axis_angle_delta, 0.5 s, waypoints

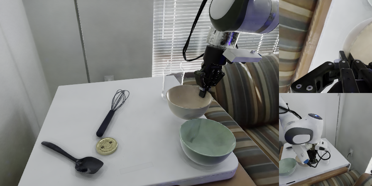R 588 -79 100, 4 20 -98, 25 95 20, 6. Camera 321 471 447, 63 -58 -51, -69 -73 -2

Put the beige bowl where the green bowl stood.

position: 1.5 -0.3 -3.2; rotation: 0.70 -0.57 -0.43 1.1; gripper: 0.0
